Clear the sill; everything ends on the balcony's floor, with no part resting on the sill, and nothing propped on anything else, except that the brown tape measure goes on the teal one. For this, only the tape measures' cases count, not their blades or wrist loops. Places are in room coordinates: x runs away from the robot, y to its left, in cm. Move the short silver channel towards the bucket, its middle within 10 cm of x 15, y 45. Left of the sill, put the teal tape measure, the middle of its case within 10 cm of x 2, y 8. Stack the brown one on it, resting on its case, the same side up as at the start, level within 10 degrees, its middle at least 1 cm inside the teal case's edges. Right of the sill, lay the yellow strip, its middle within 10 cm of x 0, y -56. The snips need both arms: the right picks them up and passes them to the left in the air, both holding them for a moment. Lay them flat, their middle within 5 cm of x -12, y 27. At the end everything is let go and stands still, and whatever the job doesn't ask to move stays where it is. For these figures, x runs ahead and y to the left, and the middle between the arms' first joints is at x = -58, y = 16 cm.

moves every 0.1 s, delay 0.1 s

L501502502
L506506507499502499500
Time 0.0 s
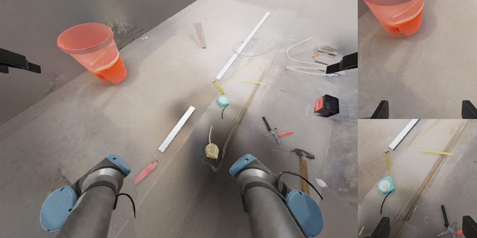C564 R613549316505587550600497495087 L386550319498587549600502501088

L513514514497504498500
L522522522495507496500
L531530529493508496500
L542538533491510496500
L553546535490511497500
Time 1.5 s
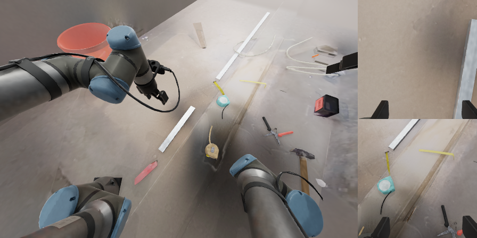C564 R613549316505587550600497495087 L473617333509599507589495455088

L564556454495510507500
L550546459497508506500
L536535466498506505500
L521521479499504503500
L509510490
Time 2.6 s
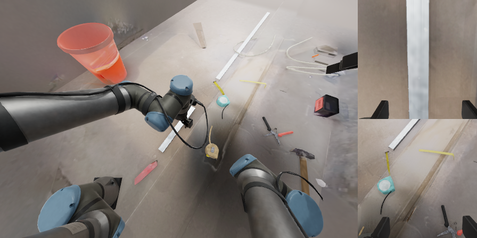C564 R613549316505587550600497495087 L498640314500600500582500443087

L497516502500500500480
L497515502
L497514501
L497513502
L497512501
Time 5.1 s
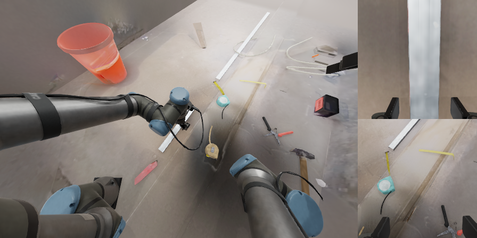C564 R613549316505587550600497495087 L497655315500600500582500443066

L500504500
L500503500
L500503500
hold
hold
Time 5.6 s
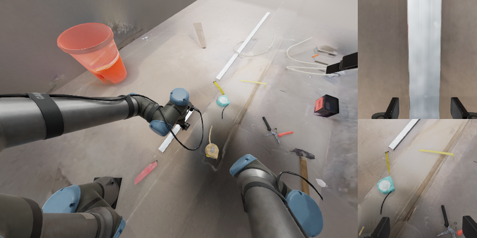C564 R613549316505587550600497495087 L497656315500600500582500443066

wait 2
L500500499500500500460
L500500500500500500460
L500499500500500500460
L500499500500500500460
L500499500500500500463
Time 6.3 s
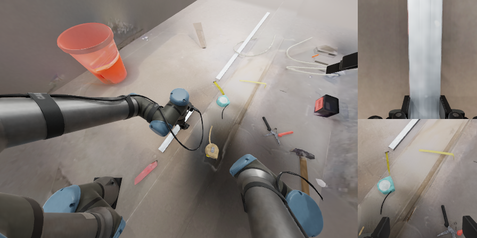C564 R613549316505587550600497495087 L497656315500600500582500443037

L500499500500500500463
L500493500500500500463
L500487500
L500482501
L500482501
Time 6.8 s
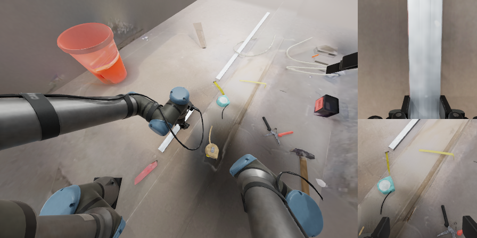C564 R613549316505587550600497495087 L497653315499600500582500443037

L500483501
L500485500
L500491500
L500496500
hold
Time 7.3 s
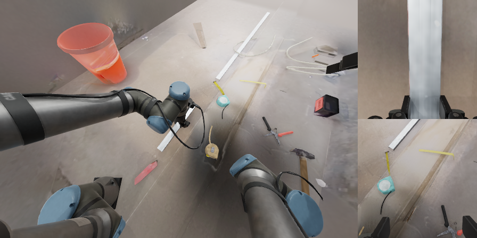C564 R613549316505587550600497495087 L497648315499600500582500443037

hold
L498499512
L489499544
L473499589
L449501627
L424504649
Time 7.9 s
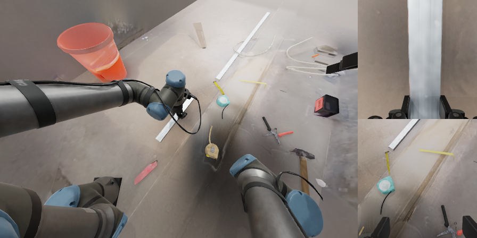C564 R613549316505587550600497495087 L491647335500600500582500443037

L442504599
L427507597
L409509595
L417508587
L419510566
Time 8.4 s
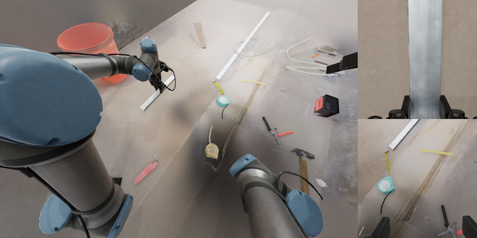C564 R613549316505587550600497495087 L456649386500600500582500443037

L427509552
L422509554
L464506521
L490503504
hold
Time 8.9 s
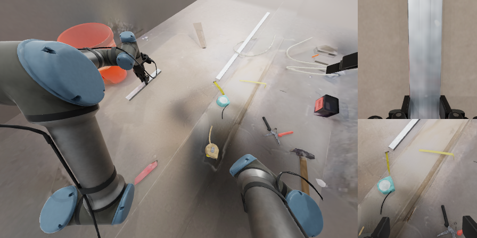C564 R613549316505587550600497495087 L430651405500600500582500443037

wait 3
L500502500
L500504500
L500505500
L500505500
L500504500
L500504500
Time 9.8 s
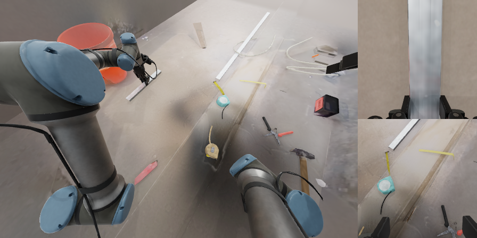C564 R613549316505587550600497495087 L430653405500600500582500443037

L500504500
L500504500
L500504500
L500504499
L500503499
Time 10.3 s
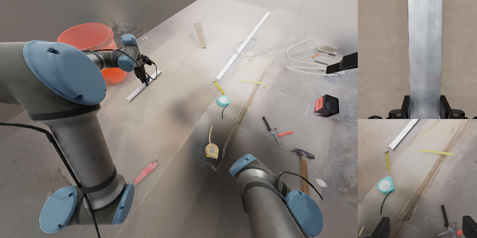C564 R613549316505587550600497495087 L430654405500600500582500443037

L500503500
L500503500
L500504500
L500503500
L500503500
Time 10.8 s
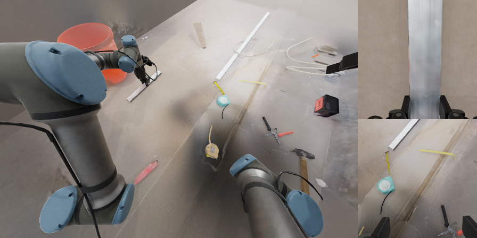C564 R613549316505587550600497495087 L430655405500600500582500443037

hold
hold
hold
hold
L500500500500500500540
L500500500500500500540
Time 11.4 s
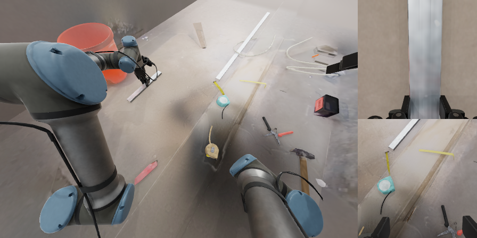C564 R613549316505587550600497495087 L430656405500600500582500443037

L500499500500500500540
L500498500500500500540
L500492500500500500527
L500486500500500500514
L500481501
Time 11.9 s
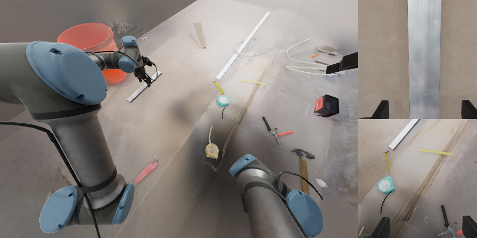C564 R613549316505587550600497495087 L430655405500600499582500443087

L500481501
L500481501
L500480501
L500480501
L500480501
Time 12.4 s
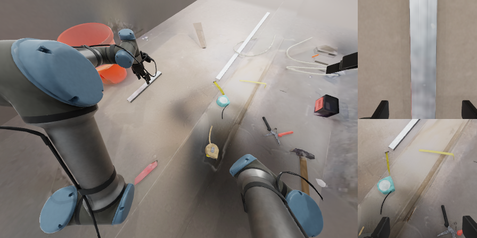C564 R613549316505587550600497495087 L430648405500600499582500443087

L500487501
L500492501
L500497501
L500497501
L500498501
L500498501
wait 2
